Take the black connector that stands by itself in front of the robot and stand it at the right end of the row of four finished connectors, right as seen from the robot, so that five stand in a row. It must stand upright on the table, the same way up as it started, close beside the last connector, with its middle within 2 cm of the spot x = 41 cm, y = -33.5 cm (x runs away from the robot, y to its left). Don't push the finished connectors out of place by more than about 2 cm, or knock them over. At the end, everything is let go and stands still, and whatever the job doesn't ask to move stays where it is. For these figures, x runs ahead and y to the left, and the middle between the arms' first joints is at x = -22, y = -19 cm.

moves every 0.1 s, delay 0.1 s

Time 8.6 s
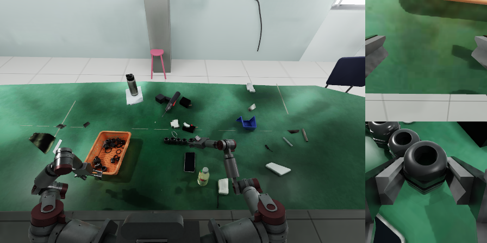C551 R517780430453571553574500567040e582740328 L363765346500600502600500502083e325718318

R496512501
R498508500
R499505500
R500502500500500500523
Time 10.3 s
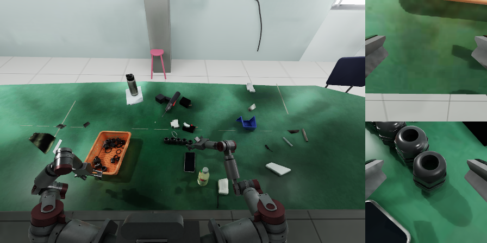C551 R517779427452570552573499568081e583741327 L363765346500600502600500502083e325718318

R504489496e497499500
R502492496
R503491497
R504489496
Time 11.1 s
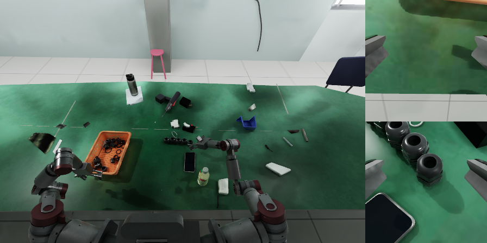C551 R520771424452571552573500568081e584741327 L363765346500600502600500502083e325718318

R502496500
hold
hold
hold
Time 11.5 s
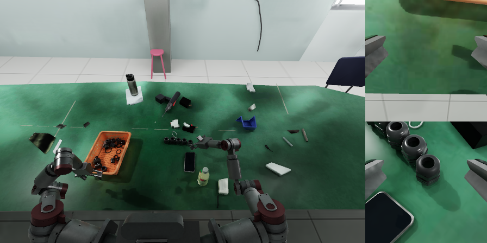C551 R521770424452571552573499568081e584741327 L363765346500600502600500502083e325718318

hold
hold
hold
hold
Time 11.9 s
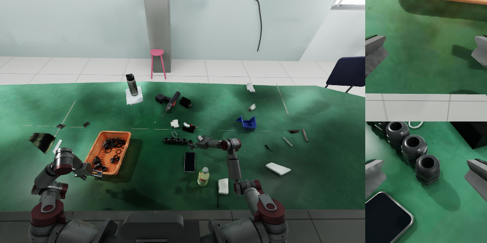C551 R521770424452571552573499568081e584741327 L363765346500600502600500502083e325718318

hold
hold
hold
hold
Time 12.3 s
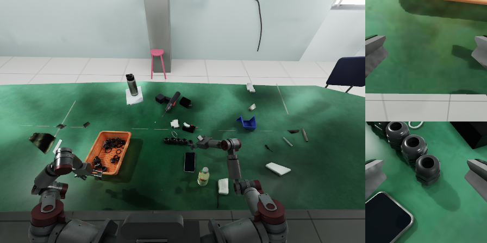C551 R521770424452571552573499568081e584741327 L363765346500600502600500502083e325718318

hold
hold
hold
hold
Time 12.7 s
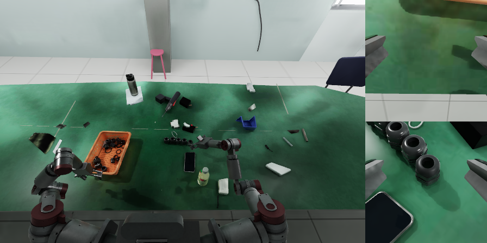C551 R521770424452571552573499568081e584741327 L363765346500600502600500502083e325718318

done
